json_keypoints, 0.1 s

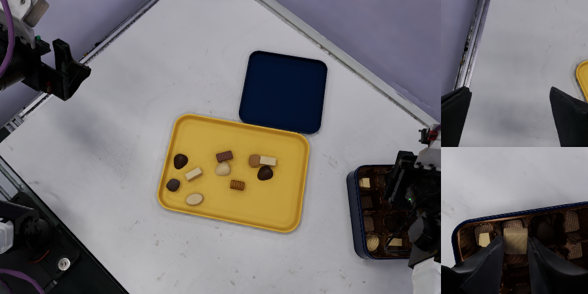R 574 -159 81, 60 38 -70, 56 -83 2, 25. L 293 421 223, 84 17 -51, 20 -98 0, 86. Camera 247 -6 762, 19 20 -96, 68 -73 -2
{"right": {"points": [501.8, -204.9, 165.2, 561.4, -140.4, 80.5, 586.3, -177.5, 81.6]}, "left": {"points": [191.9, 400.2, 284.6, 303.5, 369.0, 223.0, 281.9, 473.0, 222.8]}}

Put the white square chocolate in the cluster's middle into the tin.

{"right": {"points": [505.9, -205.3, 161.5, 565.5, -138.3, 79.4, 588.3, -170.5, 79.2]}, "left": {"points": [191.9, 400.1, 284.6, 303.5, 368.8, 223.0, 281.9, 473.0, 222.8]}}
